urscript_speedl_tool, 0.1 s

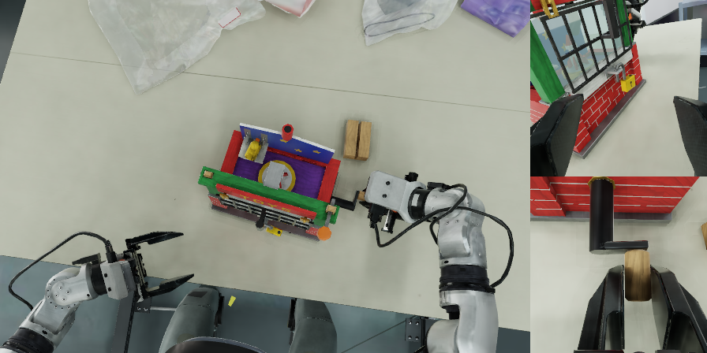R 177 792 160, -59 76 26, 29 -10 95, 15. L -129 720 54, 96 3 27, 26 23 -94, 60. Camera 837, 0 97 24, 100 0 0

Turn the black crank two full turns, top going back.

speedl(in_tool([-0.017, -0.013, 0.019, 0.00, 0.00, 0.00]), a=5) # right
rq_move(212) # right
speedl(in_tool([0.000, 0.000, 0.000, 0.00, 0.00, 0.00]), a=5) # left
rq_move(71) # left
